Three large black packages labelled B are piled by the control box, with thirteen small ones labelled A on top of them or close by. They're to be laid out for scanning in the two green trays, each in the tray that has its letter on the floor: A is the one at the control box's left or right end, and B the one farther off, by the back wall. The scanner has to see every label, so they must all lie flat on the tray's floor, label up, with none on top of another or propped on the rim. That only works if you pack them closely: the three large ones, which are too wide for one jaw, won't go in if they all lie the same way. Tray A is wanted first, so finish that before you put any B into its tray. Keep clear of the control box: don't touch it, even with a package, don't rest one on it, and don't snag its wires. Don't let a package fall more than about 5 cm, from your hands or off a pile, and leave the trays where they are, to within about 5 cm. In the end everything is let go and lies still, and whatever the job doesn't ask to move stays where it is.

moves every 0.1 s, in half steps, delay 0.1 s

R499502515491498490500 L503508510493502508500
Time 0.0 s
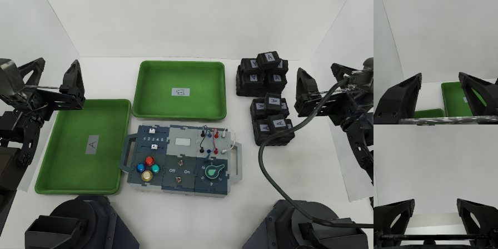C563 R574590328489516598401501489067 L438586333508506599600502492067

R501504528483496481500 L507516522483504517500
R501502558468490463500 L515530541469510534500
R501504577458486451500 L524538553459516543500
R500510591447478445500 L534550561451524549500
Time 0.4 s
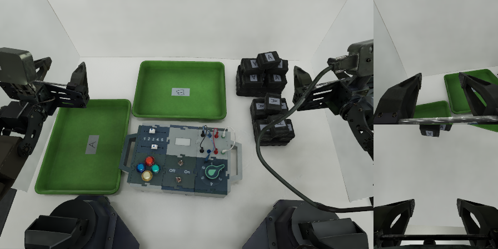C563 R574593336490536593403518483067 L440592338509525596597519486067

R502516596443472440500 L539556563447530549500
R504524597440464441500 L548560557444538546500
R505528595441460443500 L554562551445544542500
R505536593444452449500 L565562544448550535500
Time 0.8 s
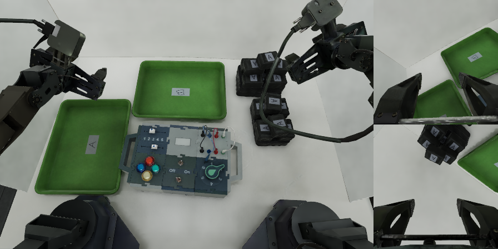C563 R574601353493572569422539451067 L447606348515561578581537455067

R506542591444448453500 L573560538448554526500
R507552589444442459500 L584558532452560517500
R508556586446438466500 L592554528454562511500
R509568584448434473500 L602550523460566501500
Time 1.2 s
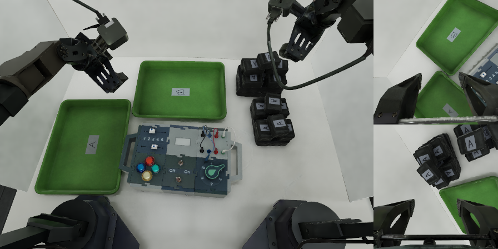C563 R575612367496592540452533419067 L459618354525583550556530423067

R510576580450432478500 L610546518464568494500
R506582572458432485500 L620540515471568481500
R508582568465434490500 L627534513473570474500
R505558553480450495500 L626524515482564466500
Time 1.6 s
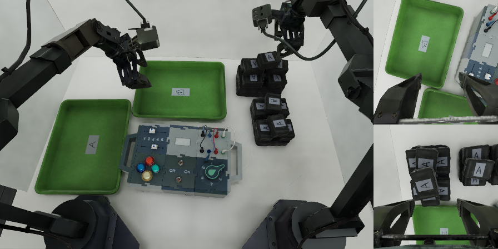C563 R577631381498600507496507400067 L477630356542590514518507402067

R503534541492466497500 L622516515489558460500
R500498525501482498500 L598502515495540465500
R496478511504492499500 L574492513500528470500
R497466508506496500500 L543480511502514482500
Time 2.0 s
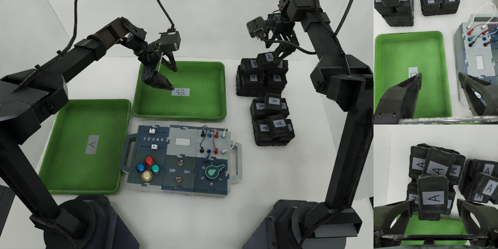C563 R578642386500600497514497401067 L496638359559580490486498401067

R496464505506496500500 L521476505504506489500
R496464505508496501500 L511472504505502493500
R497466503508496501500 L508470503506502496500
R497466503506498500500 L508472503506502496500
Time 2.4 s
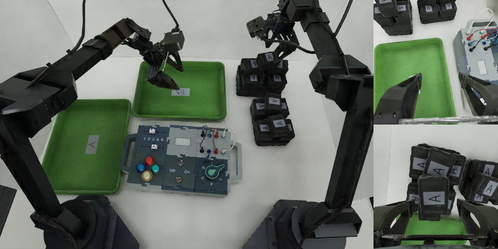C563 R578642387500600497515498401067 L499638359562578487482498402067

R497470501 L506470502506502496500
R497478501 L506476500506502496500
R497484501 L504478501
R497492501 L504480501
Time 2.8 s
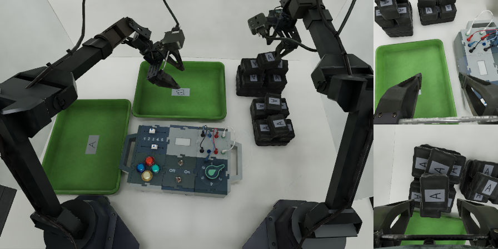C563 R578639387500600499515499401067 L499637360563577487481498402067

L500484500
L500490500
hold
hold
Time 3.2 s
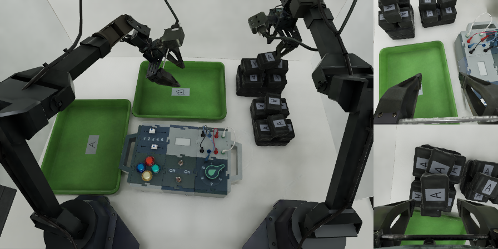C563 R578638387500600500516500401067 L500635360563577488481501402067

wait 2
R499518497
R498534495
R499552496
R499562496
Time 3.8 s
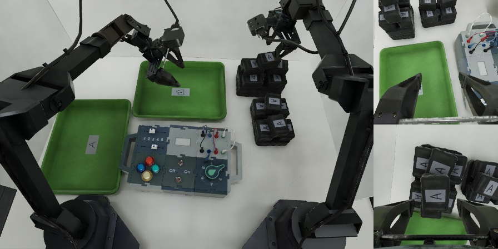C563 R578642387499600501516501401067 L500635360563576488481501402067

R501556498
R501550498
R501538496
R502534494494502500500
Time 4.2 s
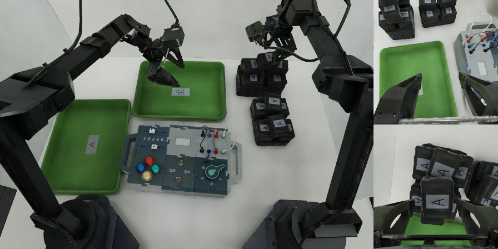C563 R578645388499600503516503401067 L500635360563576488481501402067

R503532492494502500500
R503530492494502500500
R503532492494502500500
R503532492492500499500
R500524494494500500500
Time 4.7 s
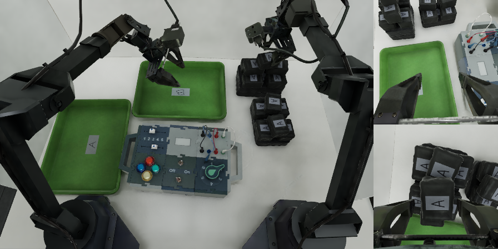C563 R578647388499600502516502401067 L500635360563576488481501402067

R501514496
R501504498
hold
hold
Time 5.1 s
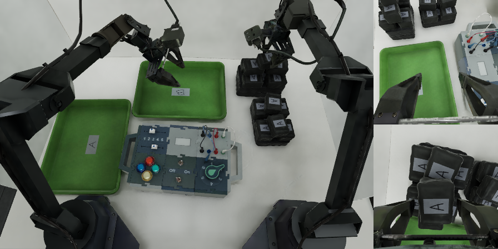C563 R578649387500600500516500401067 L500635360563576488481501402067

hold
hold
hold
R501500498500500500468 L483504500499496502500
R501500498500500500468 L466506499500492500500
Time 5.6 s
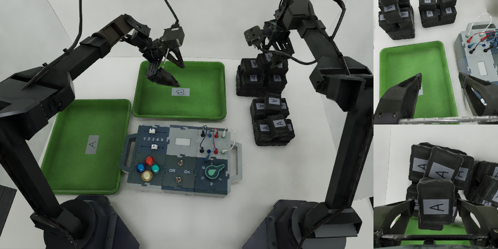C563 R578650387500600500516500401060 L500635359563577488481501402067

R502498501500500500481 L435512498500486500500
R502498501500500500483 L406516503500480500500
R500480500500500500483 L391518504501476498500
R500464500500500500483 L387520501499474497500
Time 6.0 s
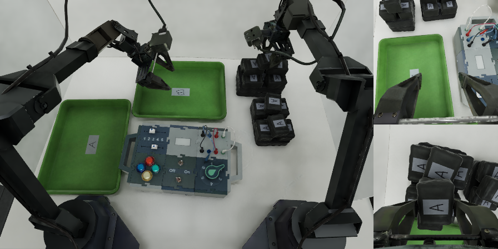C563 R578650387500600499516499401053 L489637358564577493488501401067

R482450498502508501490 L388520499499474497500
R463440496504516501490 L389522497499476497500
R434448489506540500490 L392522498499476496500
R410452485509560499490 L395522497498476495500
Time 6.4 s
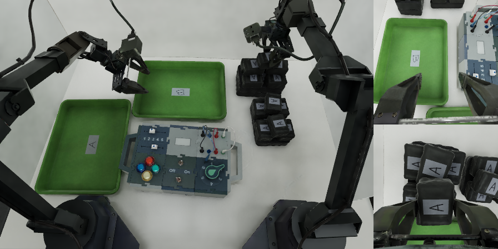C563 R576646385500600496506496400053 L471640358566576502501502400067

R401470480506574500490 L417518496497480497500
R404484479506580500490 L436516496497484497500
R416490479504584499490 L465512496497492497500
R422490481506586500490 L483508500
